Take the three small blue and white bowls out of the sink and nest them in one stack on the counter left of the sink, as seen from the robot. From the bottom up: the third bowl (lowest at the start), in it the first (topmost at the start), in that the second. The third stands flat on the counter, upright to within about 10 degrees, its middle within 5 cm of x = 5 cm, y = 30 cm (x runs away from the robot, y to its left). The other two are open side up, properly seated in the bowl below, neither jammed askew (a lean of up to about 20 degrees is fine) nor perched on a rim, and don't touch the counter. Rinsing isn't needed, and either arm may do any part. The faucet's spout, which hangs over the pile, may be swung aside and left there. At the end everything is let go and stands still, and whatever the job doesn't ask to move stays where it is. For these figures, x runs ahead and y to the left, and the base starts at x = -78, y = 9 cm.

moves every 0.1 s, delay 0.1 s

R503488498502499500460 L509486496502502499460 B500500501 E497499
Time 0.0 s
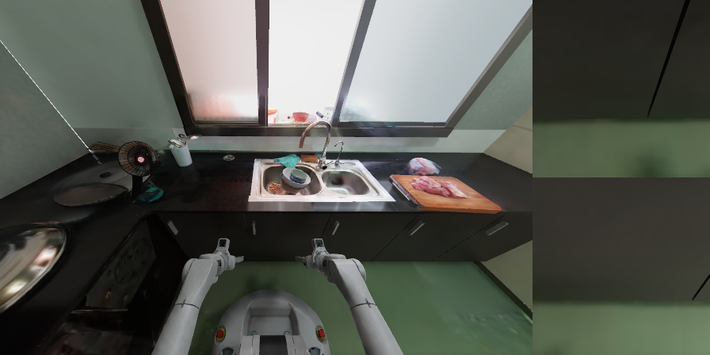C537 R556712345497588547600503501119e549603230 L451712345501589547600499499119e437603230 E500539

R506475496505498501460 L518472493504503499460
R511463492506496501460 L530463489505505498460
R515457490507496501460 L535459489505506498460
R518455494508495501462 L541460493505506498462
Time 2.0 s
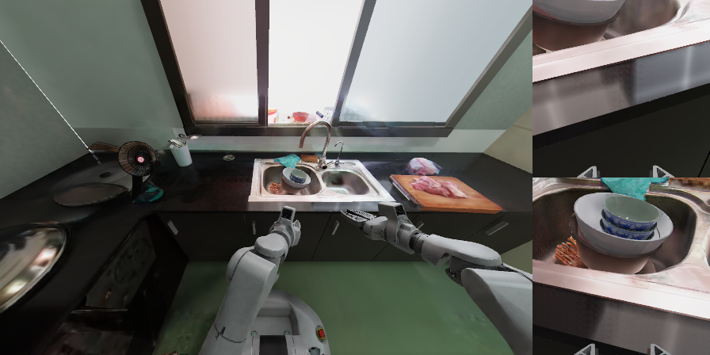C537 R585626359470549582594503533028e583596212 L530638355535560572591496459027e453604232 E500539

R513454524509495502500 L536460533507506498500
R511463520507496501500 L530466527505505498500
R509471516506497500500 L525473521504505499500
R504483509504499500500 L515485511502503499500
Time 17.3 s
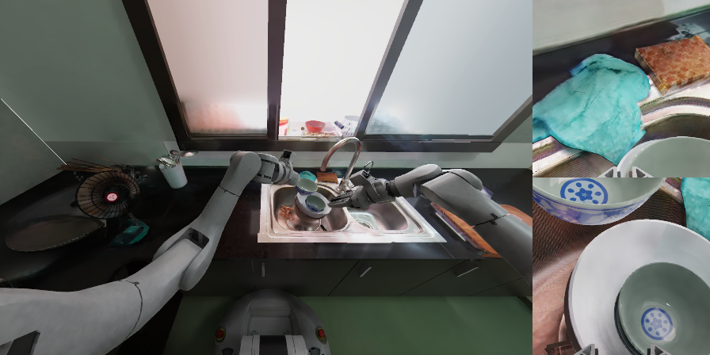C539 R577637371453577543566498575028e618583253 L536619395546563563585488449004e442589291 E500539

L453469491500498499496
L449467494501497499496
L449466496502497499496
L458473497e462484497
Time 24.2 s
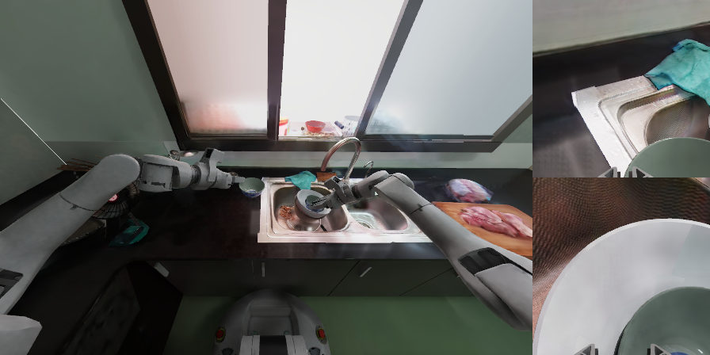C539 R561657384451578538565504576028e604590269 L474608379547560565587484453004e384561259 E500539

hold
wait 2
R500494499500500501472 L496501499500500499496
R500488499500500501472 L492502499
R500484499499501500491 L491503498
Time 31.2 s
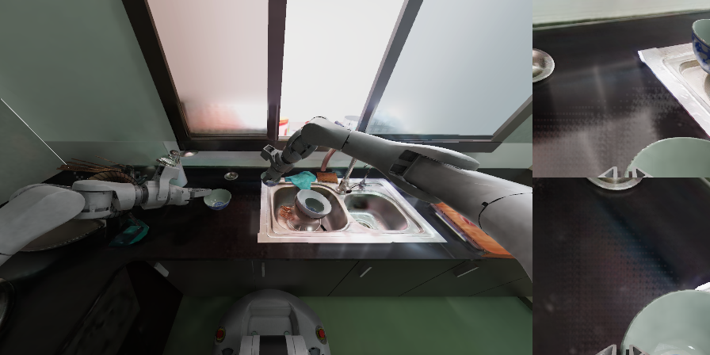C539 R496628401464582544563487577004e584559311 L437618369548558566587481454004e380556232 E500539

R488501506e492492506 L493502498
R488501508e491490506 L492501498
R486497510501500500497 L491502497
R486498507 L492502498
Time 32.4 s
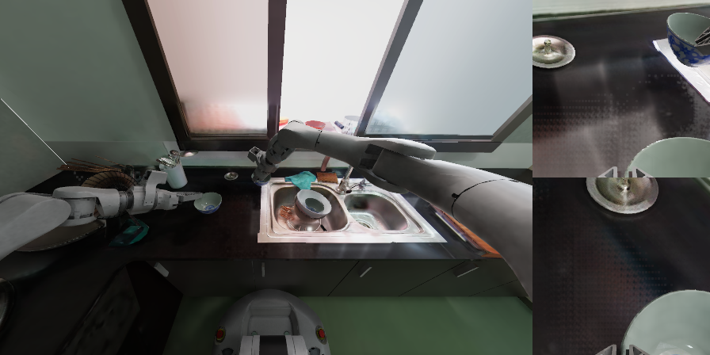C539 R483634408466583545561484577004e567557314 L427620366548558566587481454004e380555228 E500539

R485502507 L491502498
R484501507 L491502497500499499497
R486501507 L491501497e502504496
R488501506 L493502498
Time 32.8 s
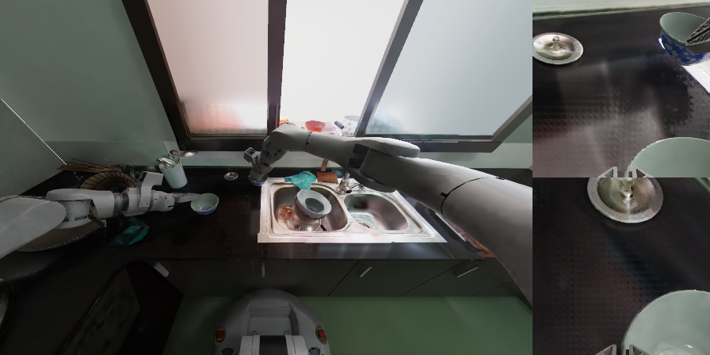C539 R478636411467583545561483577004e560556315 L423621365548557567587481455004e380555226 E500539

R489501505501499499497 L493501498
R490501505 L493500498
R490500504 L494500499
R492501504 L495501499
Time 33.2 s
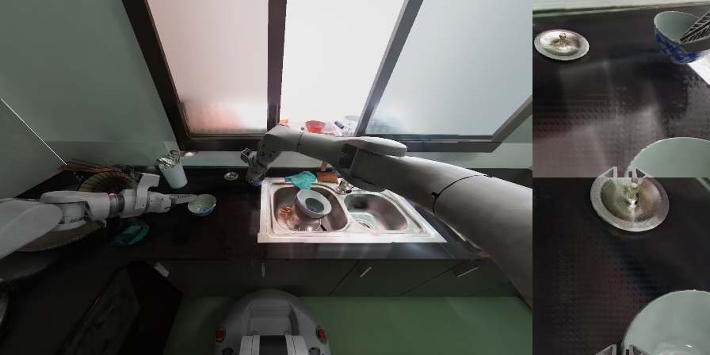C539 R475637412467583545561482577004e555556314 L421622365548557567587481455004e380556226 E500539

R493502504 L495500499
R494502504 L496500499
R494501503501500500497 L496500499
R495501502 L496500499
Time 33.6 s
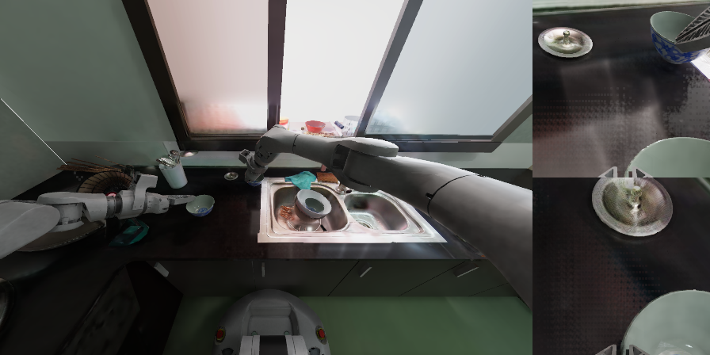C539 R473639413467583546561481577004e551556314 L419623364548557567587480455004e380555225 E500539

R496503501 L496499499
R498504501 L497499499
R497504500 L497500499
R497504500 L497500499
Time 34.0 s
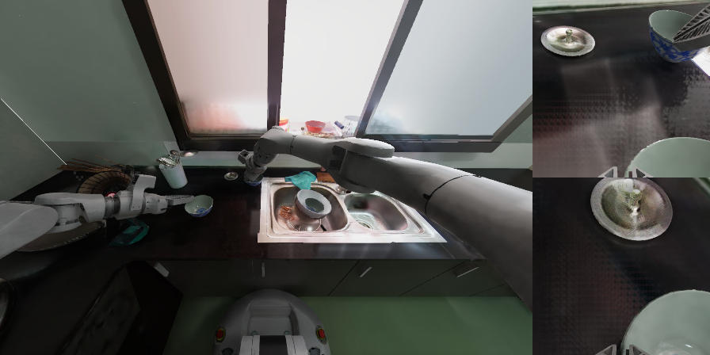C539 R472639414468583546561480577004e550556313 L418623364548558567587480455004e380555225 E500539

R497504499 L497499499
R498503499 L498499500
R499503499 L498499500
R499503500 L499500500
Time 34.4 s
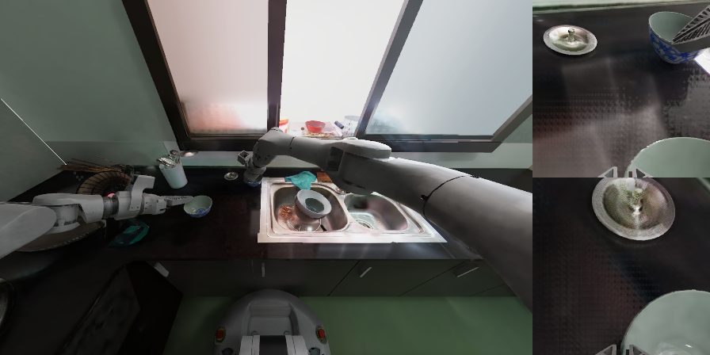C539 R471641414468583546561480577004e548557313 L417623364547557567587480455004e380555225 E500539

R499503500 L499499499
R498503499 L499500499
R499503499 L498500499
R499503499 L498500500
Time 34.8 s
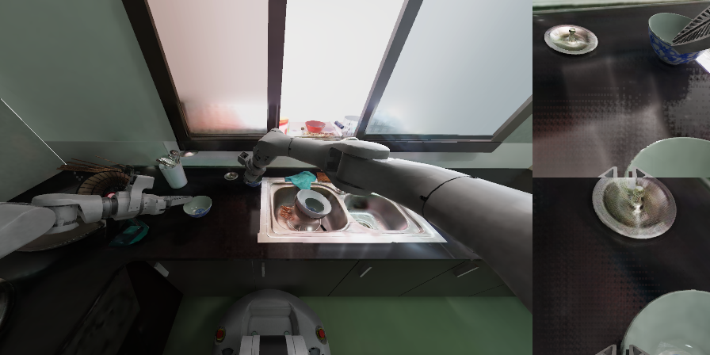C539 R471642415468583546561480577004e548557313 L417623364547557567587481455004e380555225 E500539

R499503500 L498499499
R499503499 L499499499
R499503499 L498499500
R499504499 L498500500
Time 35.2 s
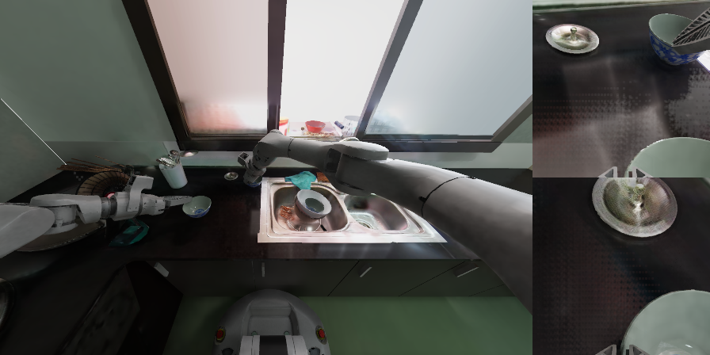C539 R471642415468582546561480577004e548557312 L416623363548557567587480455004e380555225 E500539

R499504499
R500504498
R500503497
R500503497
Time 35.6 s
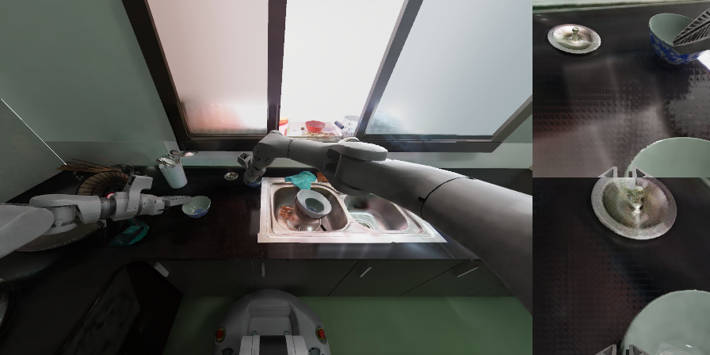C539 R471642415467582547561480577004e547558312 L416623363548557567587480455004e380555225 E500539

R500503497
R500503497
R500503497
R500503497
R500503498
R500503498499500500516
R500503497499500500516
R501502498499500499513
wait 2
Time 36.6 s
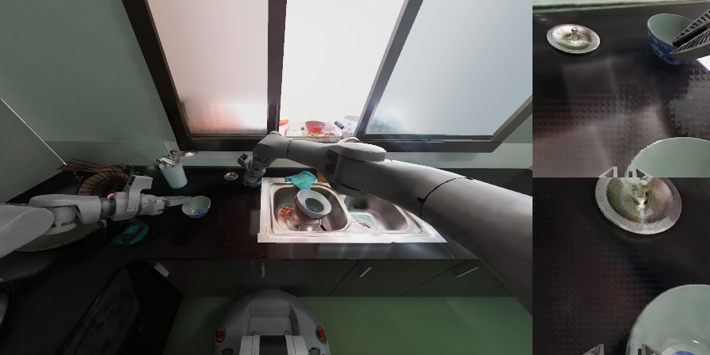C539 R471644414468583546560481577017e547558312 L416623363548557567587480455004e380555225 E500539

R500498501
hold
R503483496
R507468492
R521459486499500501500
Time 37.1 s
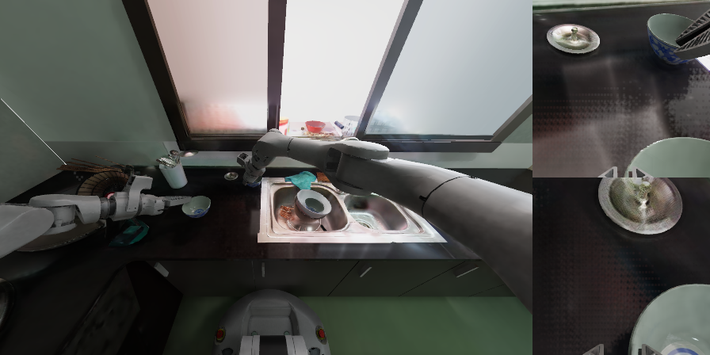C539 R471640413468583546560480578018e550557313 L416623363548557567587480455004e380555225 E500539

R535460481498499502500
R544463479497499501500
R547464479497500501500
R544464479498499501500
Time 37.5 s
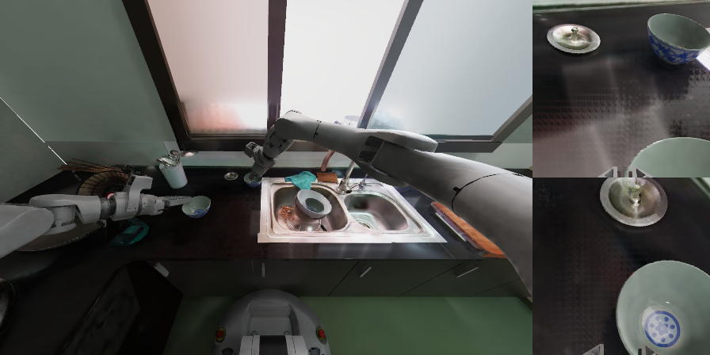C539 R485623403466584542559485579018e571552315 L416623363548557567587480455004e380555225 E500539

R544466479498499501500
R535473484
R526481490499500500500e529480496
R517488492e522479497
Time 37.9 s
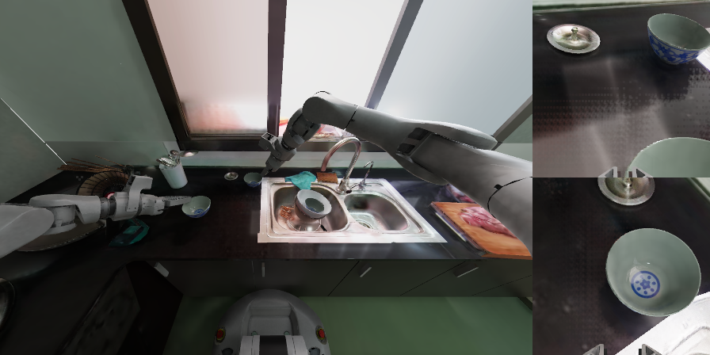C539 R498614396465585539558487581018e585548314 L416623363548557567587480455004e380555225 E500539

R512484499500500501500
R510489498
R510493495
R511495494499500501500e516486495
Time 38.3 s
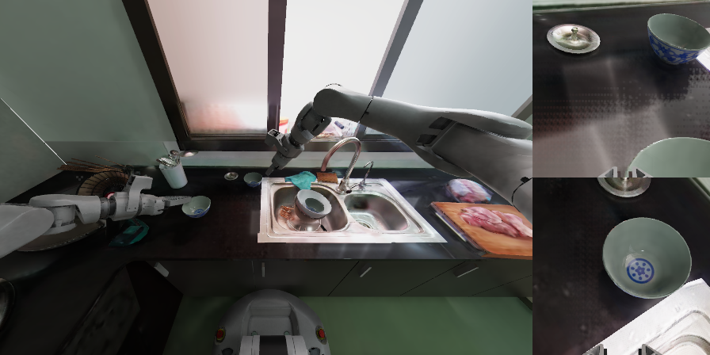C539 R504610393464585538557488581018e592542313 L416623363548557567587480455004e380555225 E500539

R512495495e517483495
R511490499500500502500
R510492497
R512497497
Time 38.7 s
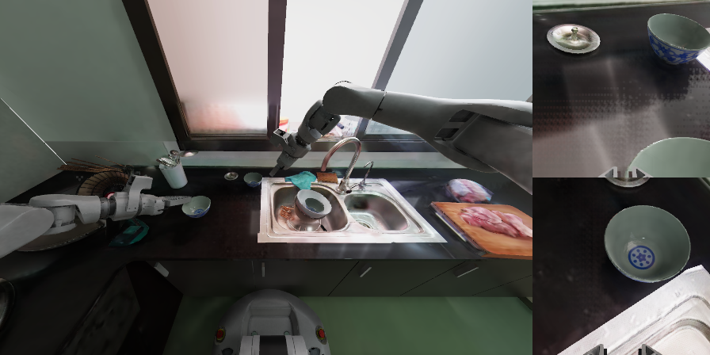C539 R508609391463586537557489581018e597538311 L416623363548557567587480455004e380555225 E500539

R513498497499500500500
R512499497e512489494
R513500497e514489493
R510495499500500502500
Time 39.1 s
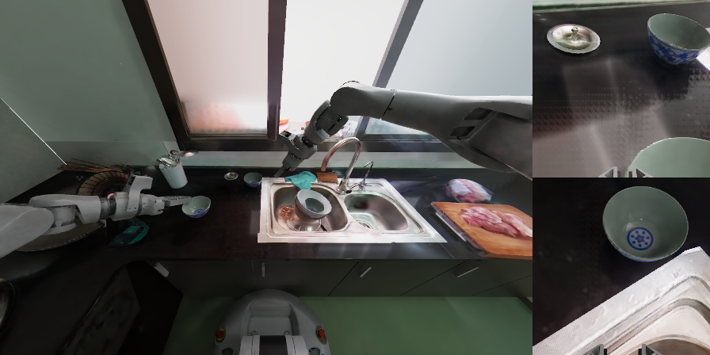C539 R513609389464586535557490582018e601536309 L416623363548557567587480455004e380555225 E500539

R511499497
R513502498
R512503498
R511505497499499501500
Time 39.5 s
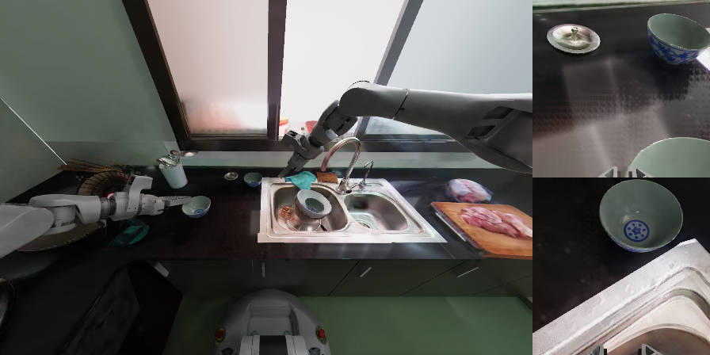C539 R518609388463586535557491582018e606535306 L416623363548557567587480455004e380555225 E500539

R511506497e510496493
R511506498e510496493
R510500501
R511503500
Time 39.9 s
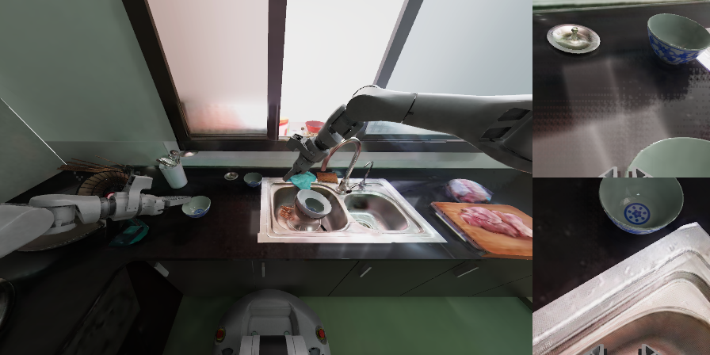C539 R523612386462586533556493582018e610535303 L416623363548557567587480455004e380555225 E500539

R512506498499500501500
R512508497
R510507498
R509507498
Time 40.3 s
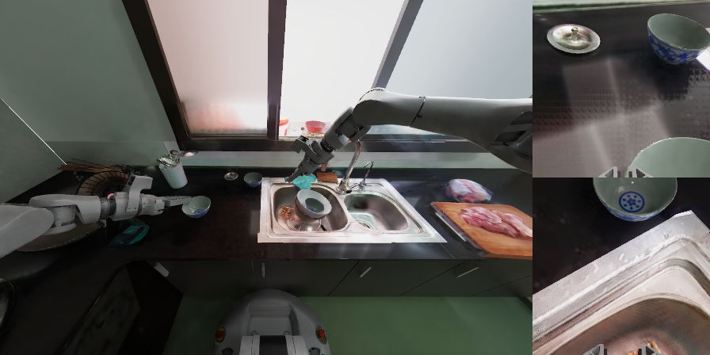C539 R528614386462586533556493583018e613535300 L416623363548557567587480455004e380555225 E500539

R510508497499499501500
R512509497
R512509497
R512509497
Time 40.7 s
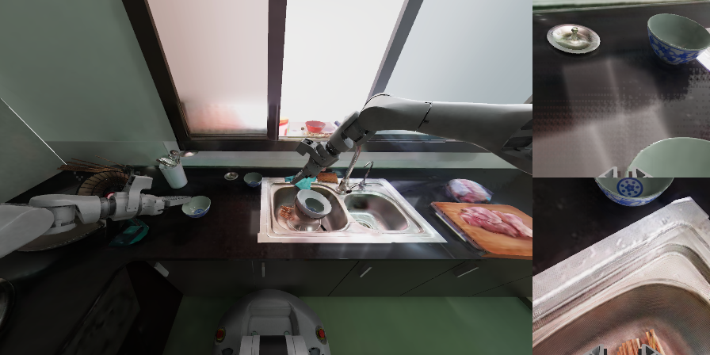C539 R532616385461586532555494583018e615536297 L416623363548557567587480455004e380555225 E500539

R512510496498500501500
R512509496
R508506499
R508506499
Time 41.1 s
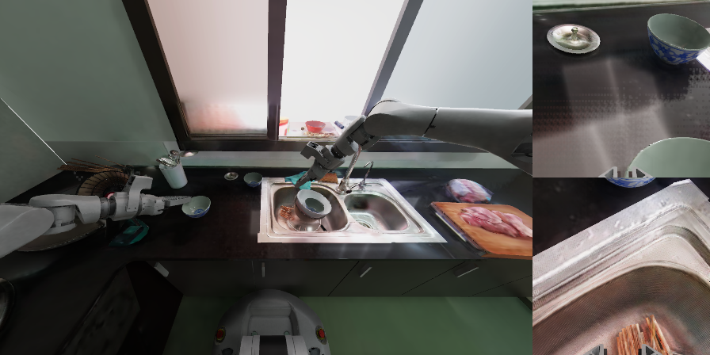C539 R537619383461587531555496583018e618537294 L416623363548557567587480455004e380555225 E500539

R509508497
R512510496499499501500
R512510496
R513509498
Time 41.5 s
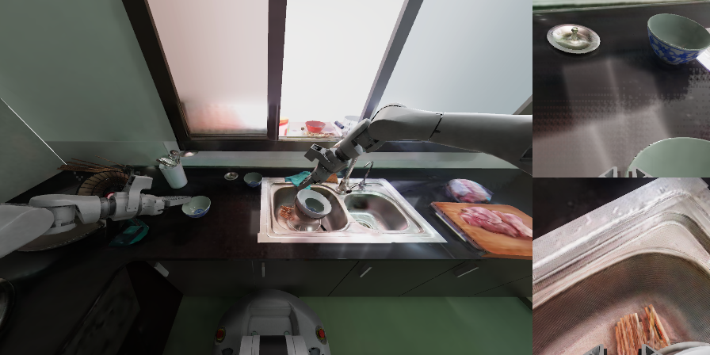C539 R541622382460587530554496584018e620538292 L416623363548557567587480455004e380555225 E500539

R509507498
R509507497499500500500
R510508496
R512509497499500501500
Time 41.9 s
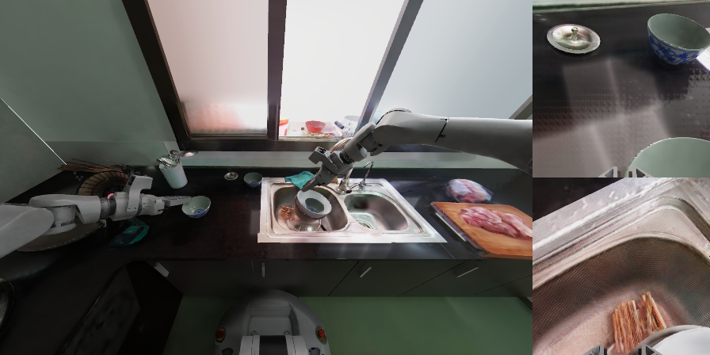C539 R545625381460587529554497584018e621539289 L416623363548557567587480455004e380555225 E500539

R513509497
R513509498499500501500
R513509497
R513509497499500500500
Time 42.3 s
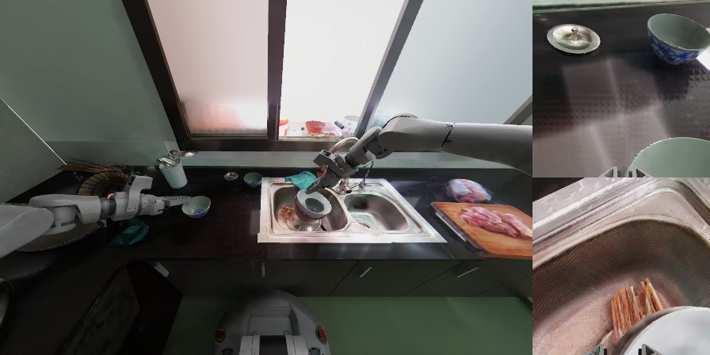C539 R550628380460587528554498584018e623539287 L416623363548557567587480455004e380555225 E500539

R509507498
R508507499
R510508497499499501500
R513510496
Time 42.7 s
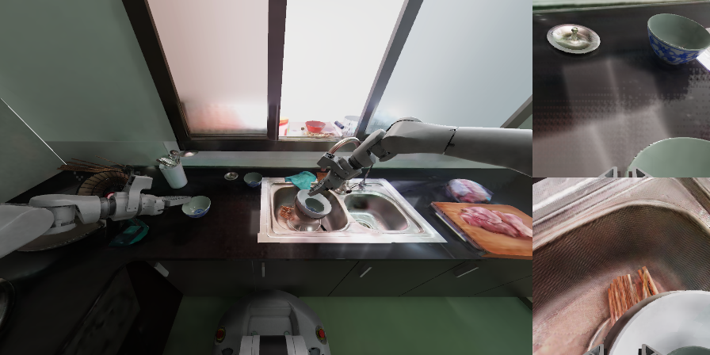C539 R554630379459587526553499585018e624540284 L416623363548557567587480455004e380555225 E500539

R513509498
R513509497
R513509497499500501500
R513510496
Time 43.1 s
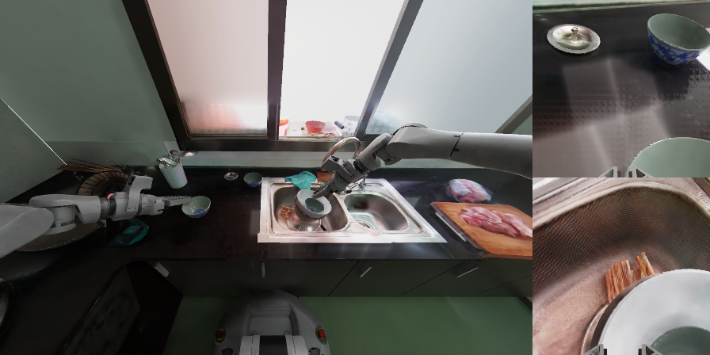C539 R559633378459587526553500585018e625541282 L416623363548557567587480455004e380555225 E500539

R509507498
R509507497499500500500
R511508497
R512509497499500501500
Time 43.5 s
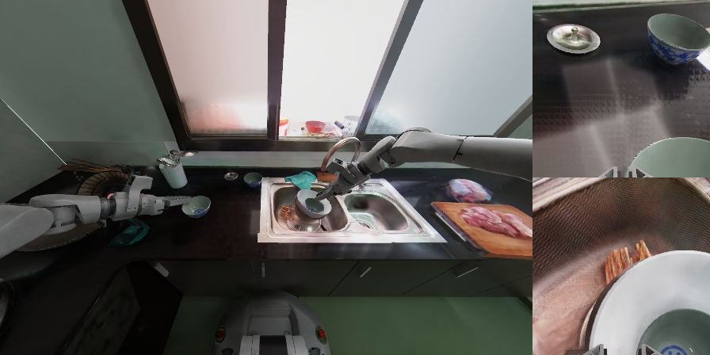C539 R563635377459588525553501585018e626542281 L416623363548557567587480455004e380555225 E500539

R511508497
R511508497
R509507497499499500500
R508507497
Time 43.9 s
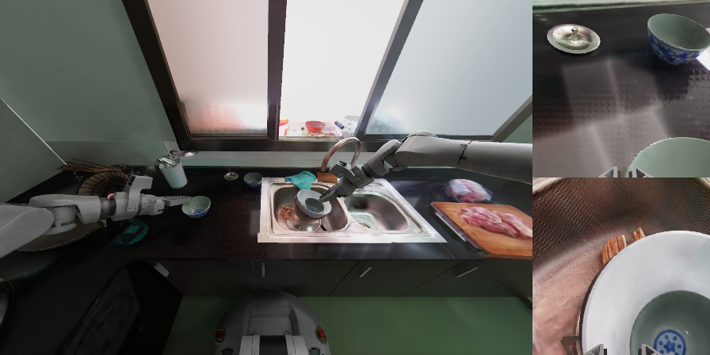C539 R567638376458587524553502585018e627543279 L416623363548557567587480455004e380555225 E500539

R507506498
R506506498
R507506498
R505505498
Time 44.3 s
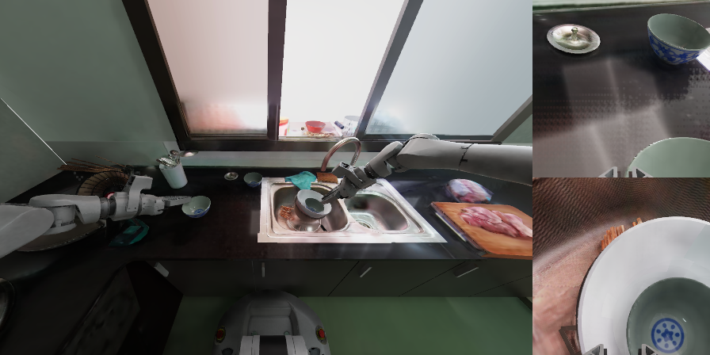C539 R570640376458588524552502585018e627543278 L416623363548557567587480455004e380555225 E500539

R504504498
R504504498
R505505498499500500500
R505505498
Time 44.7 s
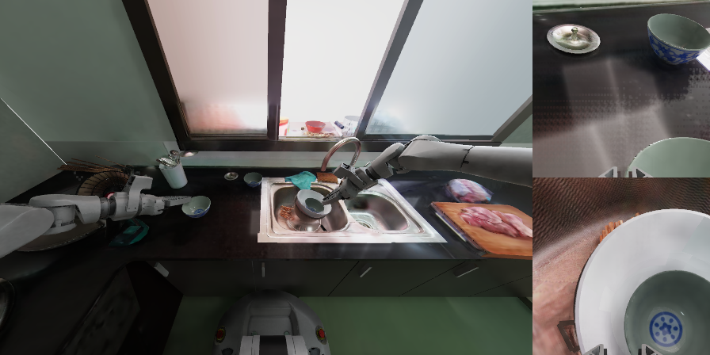C539 R572641375458588523552502585018e627543278 L416623363548557567587480455004e380555225 E500539

R503504499
R502503498
R502503498
R503504498
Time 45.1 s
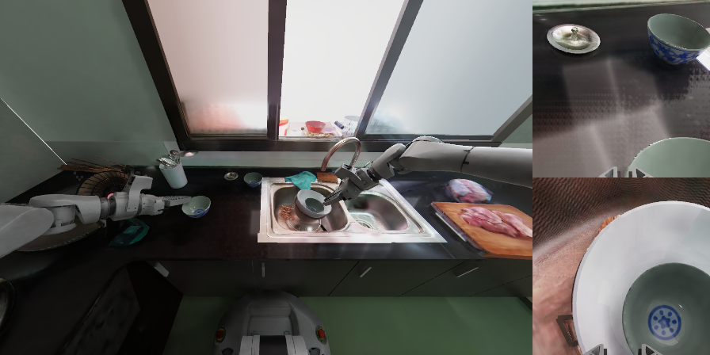C539 R573641375458588523552503585018e627544277 L416623363548557567587480455004e380555225 E500539

R503504499
R503503499
R502503498499499501500
R502503498
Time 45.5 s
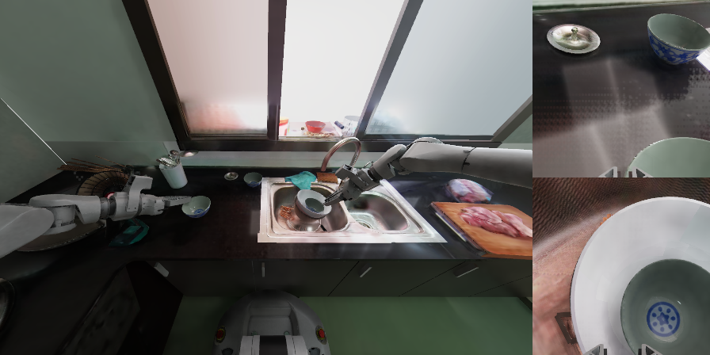C539 R574642375458588523552503585018e628544277 L416623363548557567587480455004e380555225 E500539

R503504499
R502504499
R502504498
R501503498
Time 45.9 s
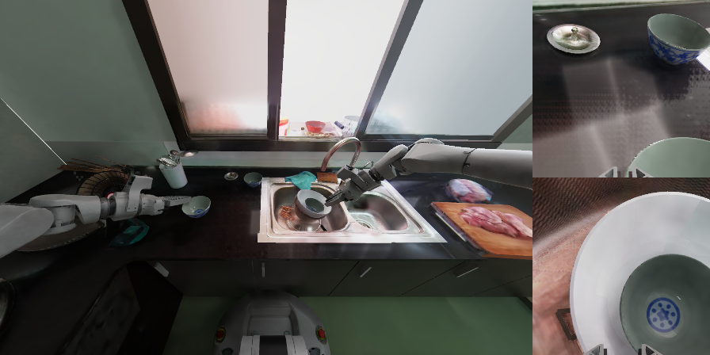C539 R575643375457588522552504585018e628544277 L416623363548557567587480455004e380555225 E500539

R502503498
R502503499
R501503499
R500502499
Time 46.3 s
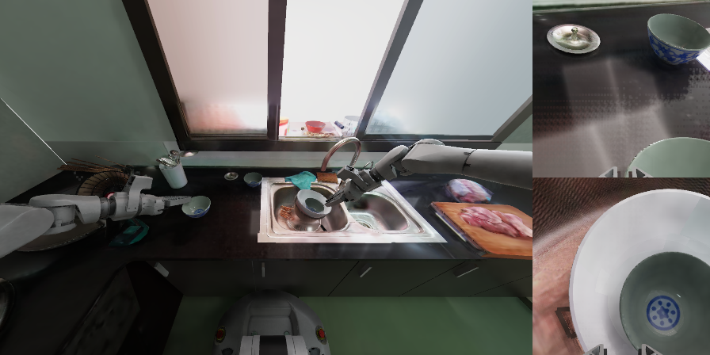C539 R575643375457588522552504585018e628544277 L416623363548557567587480455004e380555225 E500539

R500502499
R500502499
hold
hold
hold
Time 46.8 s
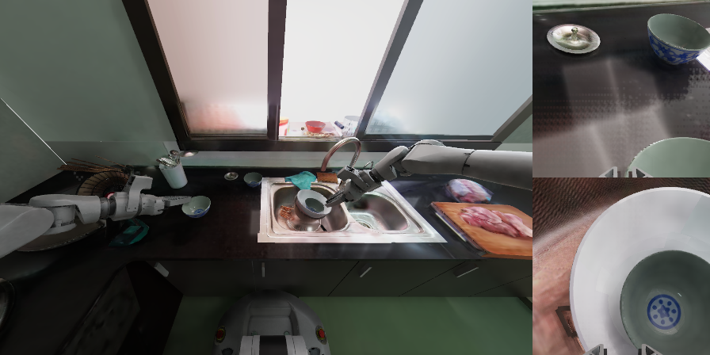C539 R575643374457588522552504586018e627544277 L416623363548557567587480455004e380555225 E500539

hold
R497504502
R494507504
R492509505
R490509505
R490509505501501500500
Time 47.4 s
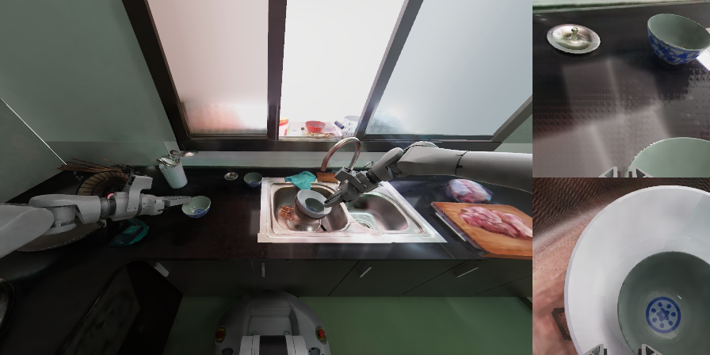C539 R574647376458588522552503586018e626545279 L416623363548557567587480455004e380555225 E500539

R490508505
R490508504
R490508505
R490508506
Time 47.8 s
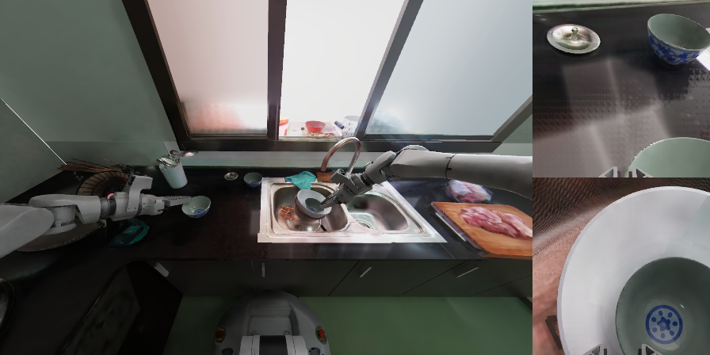C539 R571650378458588523552502585018e625547281 L416623363548557567587480455004e380555225 E500539

R490508507
R490508507
R490507507501500501500
R490507506
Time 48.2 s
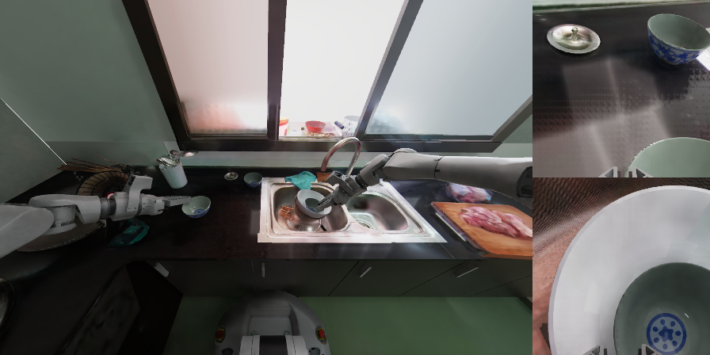C539 R568655380458588523552502585018e623549284 L416623363548557567587480455004e380555225 E500539

R491507506
R493503505
R493502505502500500500
R493503505
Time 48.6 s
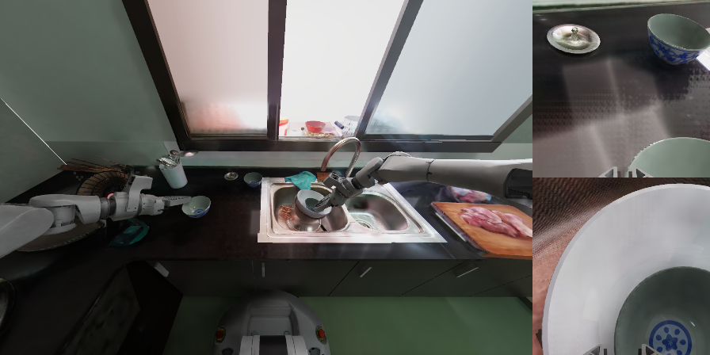C539 R566658381458588523552502585018e621550285 L416623363548557567587480455004e380555225 E500539

R492503503
R493503503
R494503504
R494503504
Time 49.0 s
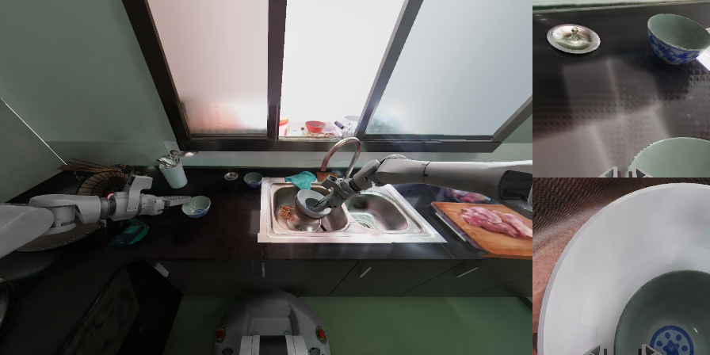C539 R565660381459588524552501586018e621551286 L416623363548557567587480455004e380555225 E500539

R495502504
R495502504
R495501504
R495501503
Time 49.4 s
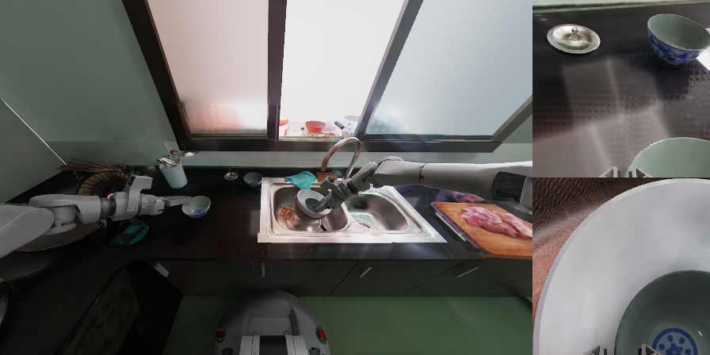C539 R564663381459588524552501586018e620553287 L416623363548557567587480455004e380555225 E500539

R496501503
R496500503
R496500504
R496499504
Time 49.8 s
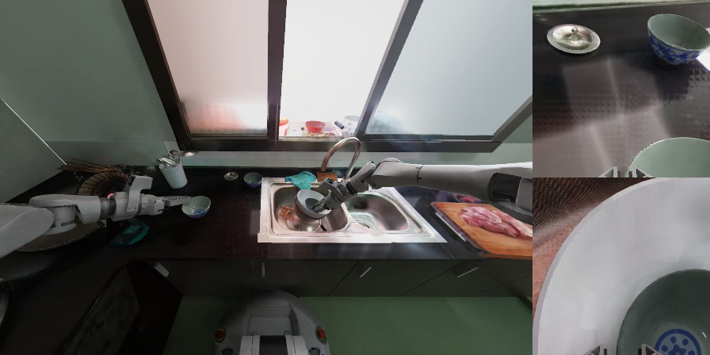C539 R563664381459588524552501586018e619553287 L416623363548557567587480455004e380555225 E500539

R496499503
R496499503
R496499503
R496499503
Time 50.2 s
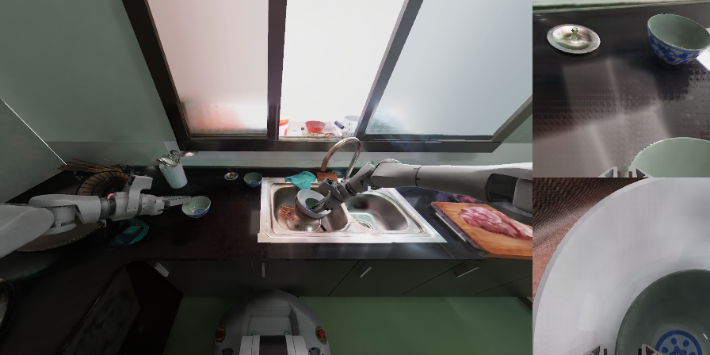C539 R563665382459588524552501586018e619554287 L416623363548557567587480455004e380555225 E500539

R496499503
R496499502
R496499502
R496500503
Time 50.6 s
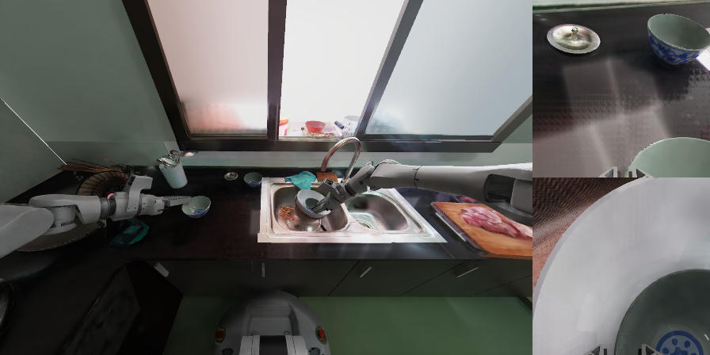C539 R563665382459588524552501586018e619554287 L416623363548557567587480455004e380555225 E500539

R496500503
R496500502
R496498502
R497498502
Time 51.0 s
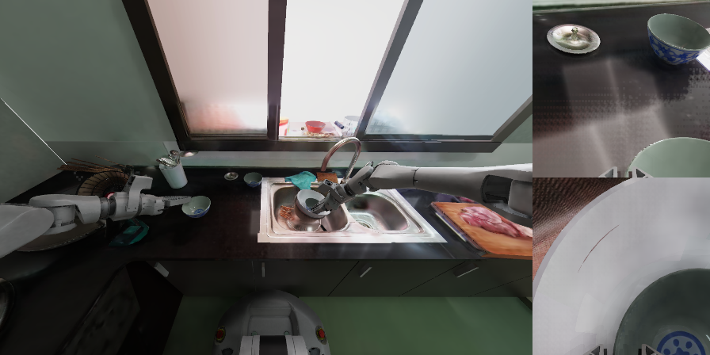C539 R563666382459588524552501586018e618554287 L416623363548557567587480455004e380555225 E500539

R497497503
R497497503
R497497502
R499499501
hold
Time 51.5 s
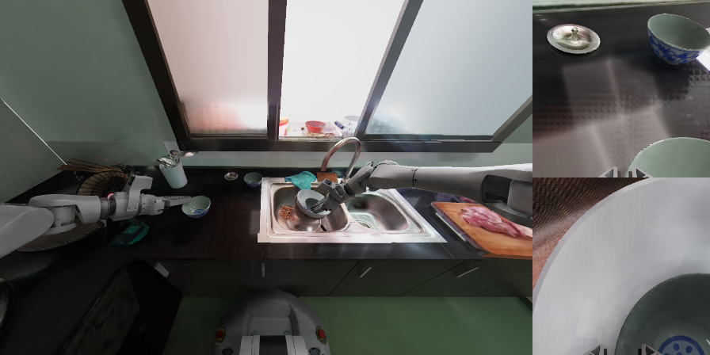C539 R562666382458588524552501586018e618555288 L416623363548557567587480455004e380555225 E500539

hold
hold
R500500500500500501482
R500500500500500501482
R500500500500500500494
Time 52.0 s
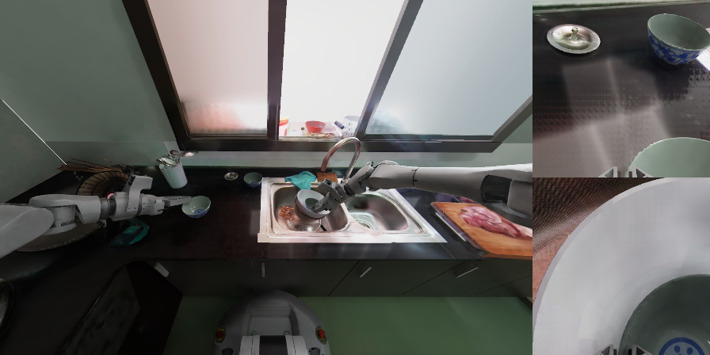C539 R562666382458587525552501586006e619554287 L416623363548557567587480455004e380555225 E500539

R500500500500500500494
R500500500500500500494
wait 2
R500483498
R499467496
R493450498
